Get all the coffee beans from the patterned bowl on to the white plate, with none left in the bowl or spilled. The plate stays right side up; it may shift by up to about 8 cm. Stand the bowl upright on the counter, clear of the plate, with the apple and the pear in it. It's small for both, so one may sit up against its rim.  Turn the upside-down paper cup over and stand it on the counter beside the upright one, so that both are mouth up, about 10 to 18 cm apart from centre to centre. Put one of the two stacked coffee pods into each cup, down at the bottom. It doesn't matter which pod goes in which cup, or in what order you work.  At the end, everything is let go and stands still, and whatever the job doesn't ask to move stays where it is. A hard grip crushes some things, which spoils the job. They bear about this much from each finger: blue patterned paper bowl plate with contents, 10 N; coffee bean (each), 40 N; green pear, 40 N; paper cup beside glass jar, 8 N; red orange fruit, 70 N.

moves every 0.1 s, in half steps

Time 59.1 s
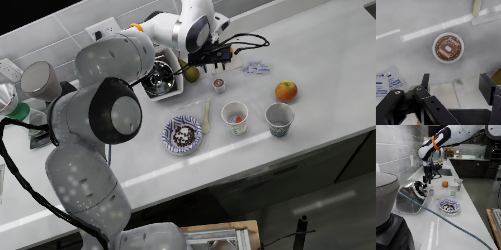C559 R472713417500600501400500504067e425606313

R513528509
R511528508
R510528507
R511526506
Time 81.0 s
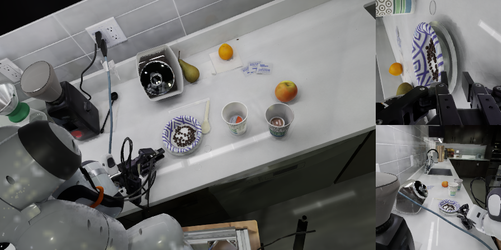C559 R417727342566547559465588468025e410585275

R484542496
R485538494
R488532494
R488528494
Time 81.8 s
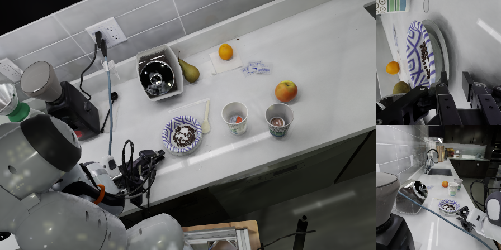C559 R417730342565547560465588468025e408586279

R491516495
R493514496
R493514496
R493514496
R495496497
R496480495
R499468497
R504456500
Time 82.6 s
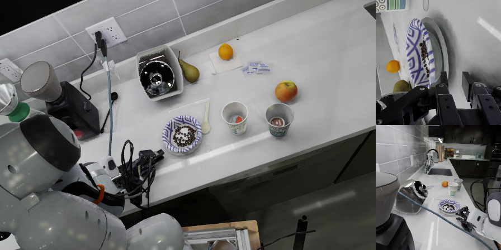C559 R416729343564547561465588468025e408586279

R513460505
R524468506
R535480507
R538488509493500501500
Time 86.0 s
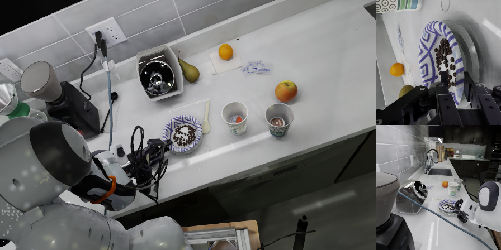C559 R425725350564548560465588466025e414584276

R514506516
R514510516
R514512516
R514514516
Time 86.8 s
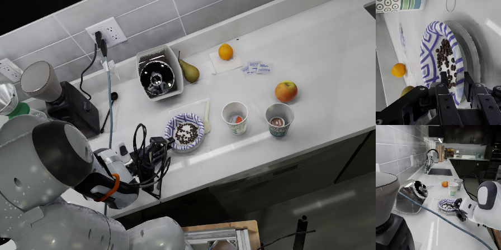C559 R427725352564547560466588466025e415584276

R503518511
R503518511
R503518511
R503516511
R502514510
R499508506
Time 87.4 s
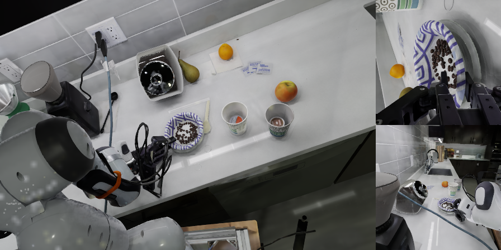C559 R428726353564548560466588467025e415585278

R499506502
R498504499
R499502497
hold
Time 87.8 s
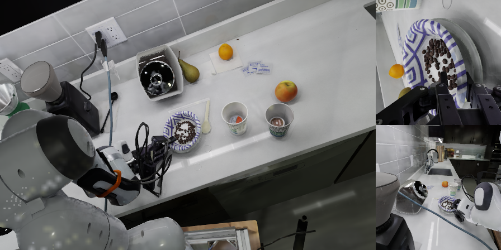C559 R428727353564548559465588467025e414585280

hold
hold
hold
R499500497500498500485
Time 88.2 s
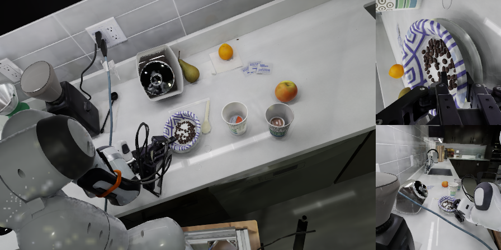C559 R428727353564548559465588467023e414585280

R499500497500498500485
R501500498500498500488
R501496498
R503494499
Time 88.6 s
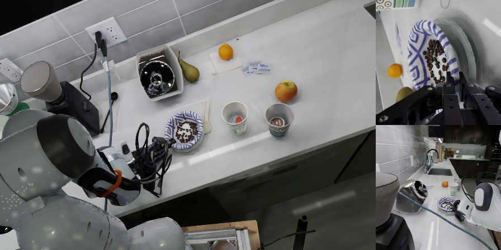C559 R428728353564549560465587466010e414585280

R503494499
R503494499
R503494499
R503494499
R503494499
R501494498
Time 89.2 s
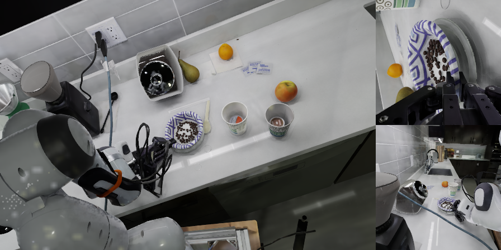C559 R428728353564549560465587466010e414585280

R500494500
R500494500
R500484500
R500472500
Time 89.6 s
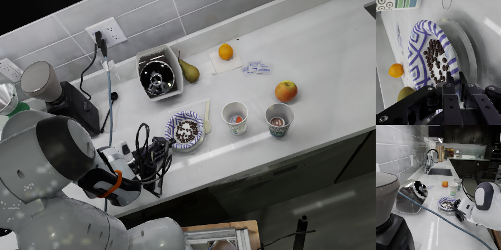C559 R428727353564548560465588467010e414585279

R500464500
R499458497
R500468496
R501480494
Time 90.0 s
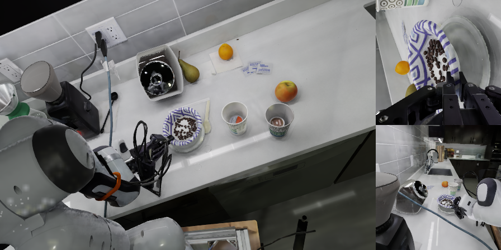C559 R428722354563547562465588469010e416583274

R502490492494504499500
R502498492494504499500
R501502494494504499500
R501502494494504499500
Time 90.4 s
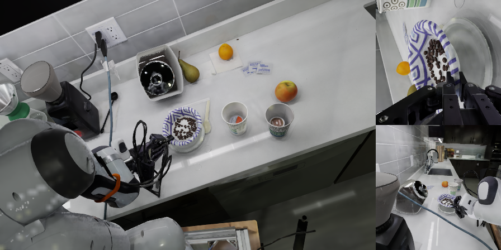C559 R428721353563547561465588468010e417583272

R499502497494502499500
hold
hold
R498500504
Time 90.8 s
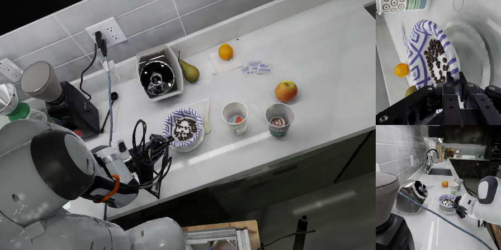C559 R428721353564549560465587467010e417582271

R498500504
R500500504
R500500504
hold
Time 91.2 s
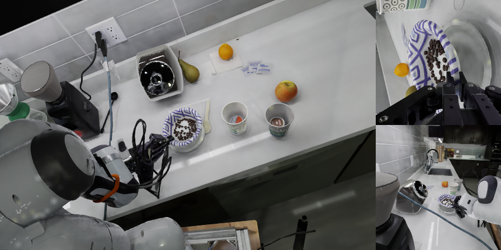C559 R428721353564549560465587467010e417582271

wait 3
R500512500
R500520500
R500526500
R499524502
R498526504
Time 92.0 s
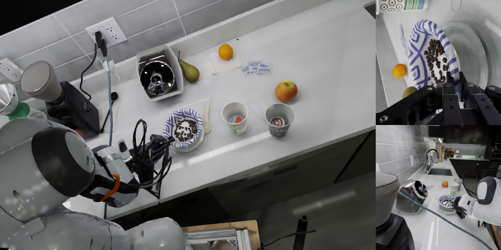C559 R428723352564549559465587465010e417583273

R498526504
R500528504
R499530506
R498524508506500501500
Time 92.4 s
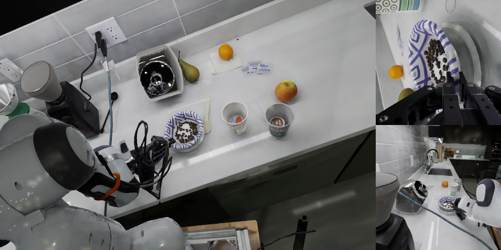C559 R428725352564550558465587465010e416584275

R498518508506498501500
R500512509507498499514
R500508509507498499514
R500506509507498499512
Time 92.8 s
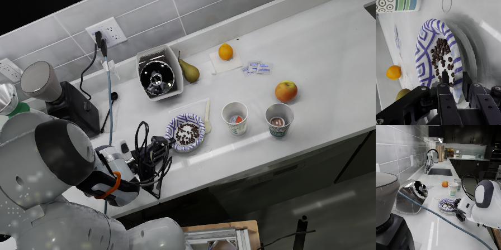C559 R428726352564550558464586465023e415584277

R500504509507498499500
R500506504
R499506502
R498506499
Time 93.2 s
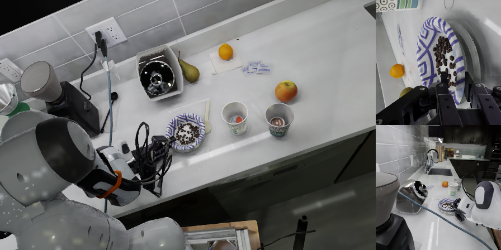C559 R428726353564548560465588467024e415585278

R498506499
R496506498
R496504498
R497504496
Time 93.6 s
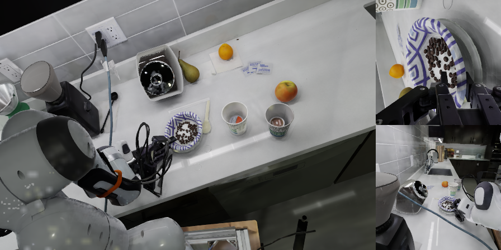C559 R428727353564548560465588467024e415585279

hold
hold
hold
R497496501
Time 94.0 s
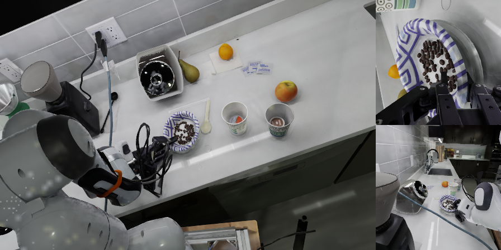C559 R428728353564548559465587467024e414585280

R497496501
R497496501
R498496499
R498496499
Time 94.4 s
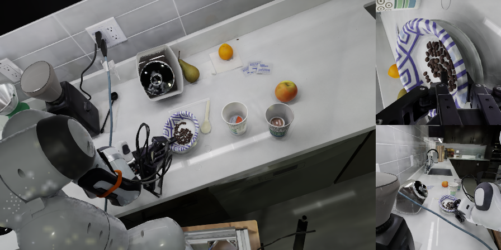C559 R428728353564548560465587467024e414585280

R500496500
R500496500
R500496500
R500496500
R500496500
R500496500
R500496500
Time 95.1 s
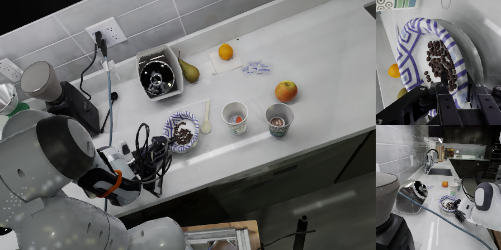C559 R428728353564548560465587467024e414585280

R500496500
hold
hold
hold
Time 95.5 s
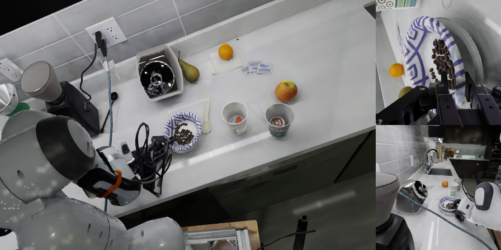C559 R428727353564548560465588467024e414585279

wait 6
R505502498
R506504501
R506504501
R506504501
R506504501
R506504501
R506504501
R506504501
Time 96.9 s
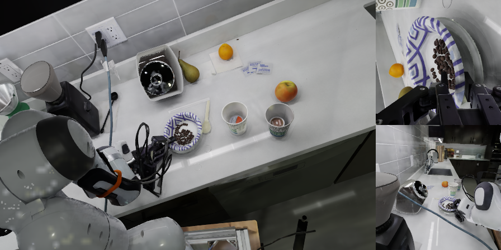C559 R428727353564548560465588467024e414585279

R506504501
R504504500
R502504501
hold
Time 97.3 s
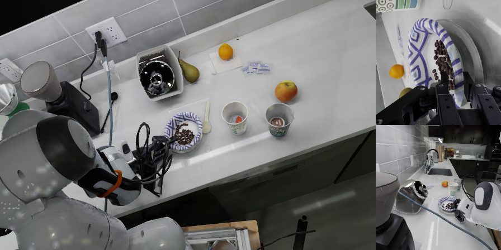C559 R428727353564548560465588467024e414585279

hold
hold
hold
hold
hold
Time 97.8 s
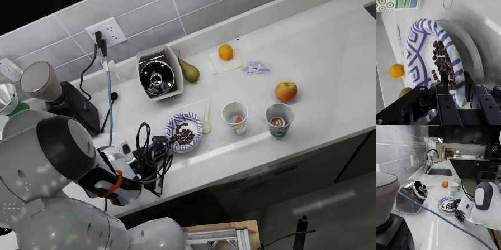C559 R428727354564548560465588467024e414585279

hold
hold
hold
hold
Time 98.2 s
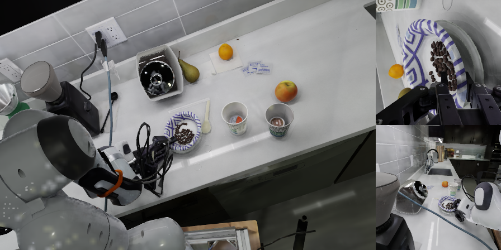C559 R429728353564548560465588467024e414585280

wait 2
R500502504
R502502505
R502502505
R500502504
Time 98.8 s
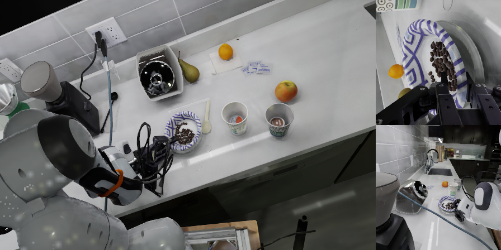C559 R429728353564548560465588466024e415585280

R500502504
R498502504
R498502504
hold
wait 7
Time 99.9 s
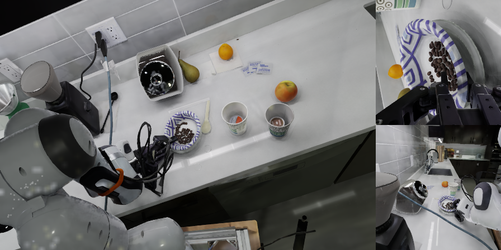C559 R429728354564548560465588467024e414586281

R500500500500500500486
R500500500500500500486
R500498500500500500488
hold
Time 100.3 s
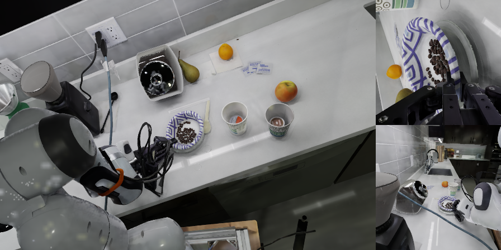C559 R429729354564549559464587466011e414586281

R501494503
R501494503
R502494501
R502494501
R502496501
R500496500
R500496500
R500496500
R500484500
R500472500
R500460500
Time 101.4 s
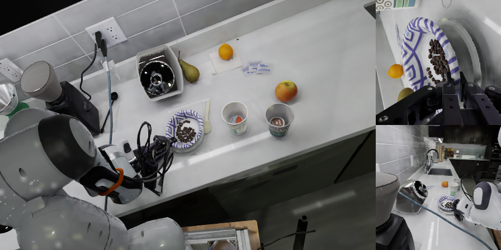C559 R429727355564549560464587467010e415585280

R502452496
R503462490
R507476483
R507488479
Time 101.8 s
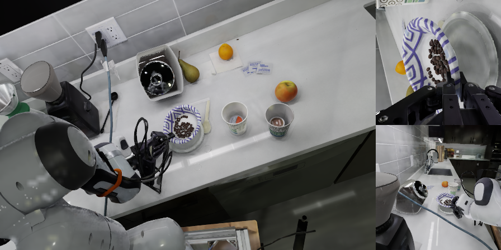C559 R428722357563547562465588469010e416584275

R507496479494502499500
R506498480494502499500
R505498482494502499500
R503498486
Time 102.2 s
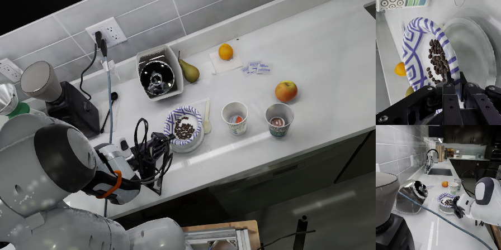C559 R429722355564548560465588467010e417583274

R501496489
R501496494
hold
hold
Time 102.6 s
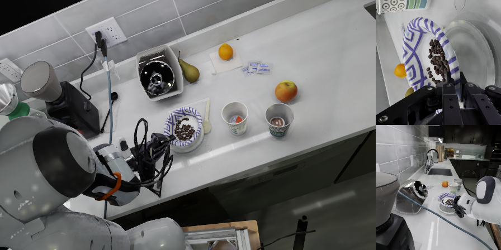C559 R429722354564548560465588467010e417583273

hold
hold
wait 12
R488496501494508512500
R479488501485516524500
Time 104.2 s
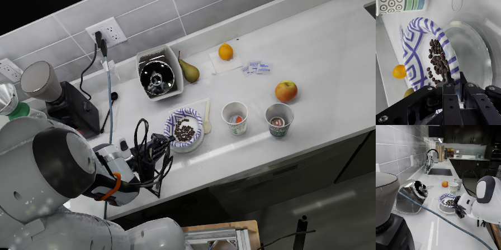C559 R428723353564551557462586466010e418583272

R473476504478522534500
R477462510478524538500
R480456512478524538500
R482456509478524538500
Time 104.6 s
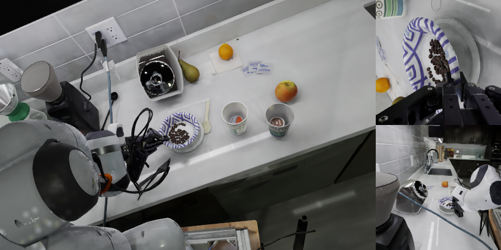C559 R423720353559569541442572462010e421581265

R482460504477526540500
R482464504477526540500
R483466507480526539500
R485468508480524539500
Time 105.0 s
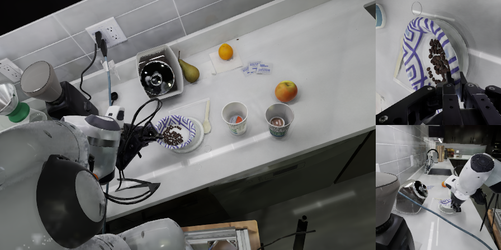C559 R419716353549583525425555463010e425580259

R489468512484526539500
R493470519487528538500
R493470521489530539500
R492470523491530538500
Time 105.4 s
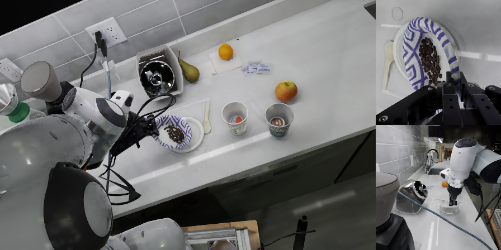C559 R416711355530595511409532474010e428580257

R492470523491530538500
R492470523491532538500
R496472521490530540500
R500472518488528541500
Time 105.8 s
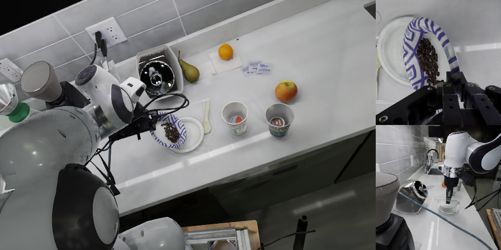C559 R414707359509599504401510489010e430580257

R515472510489518544500
R528474503489510546500
R537474499490504549500
R539474494492500550500
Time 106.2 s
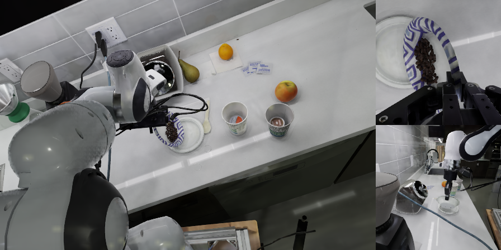C559 R417705361488599501401488495010e433580257

R537472494494498551500
R532470494493498553500
R531474496494498551500
R534478500494498546500
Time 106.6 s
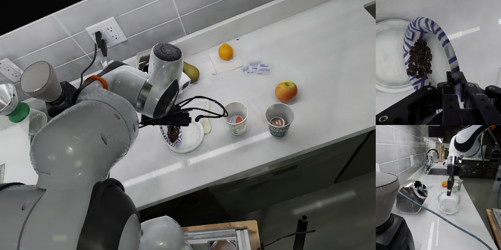C559 R423700360458591500410458495010e437581257

R537488503494498542500
R537496506492498537500
R541502508491498534500
R543506509492496532500
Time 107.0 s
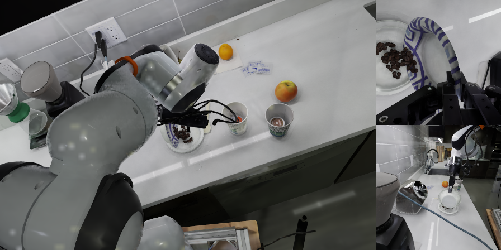C559 R427698360439579499421439495010e438581263

R536508510493496521500
R537510508493498519500
R536508505493498519500
R535506502492498520500
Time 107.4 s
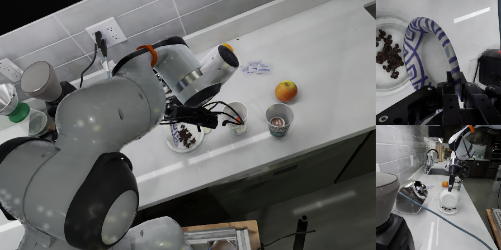C559 R431698361430571498429430494010e435583271

R533506501493500514500
R533506501492500511500
R529504501492500511500
R530502500492498516500
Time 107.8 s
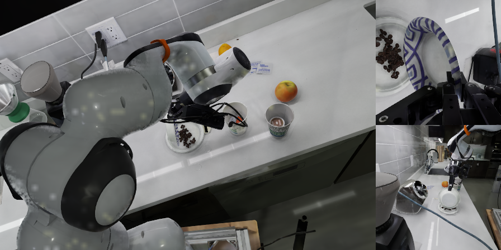C559 R433698361425566498435425494010e434584278

R532504499492498516500
R530506500492500511500
R525508500492500507500
R519506499494500503500
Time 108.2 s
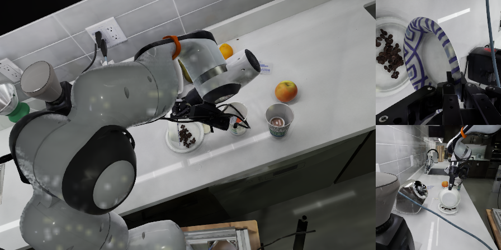C559 R436698361421561497439421495010e434586283

R513504498493500501500
R513502498493500501500
R511500497493500501500
R511500497493500501500
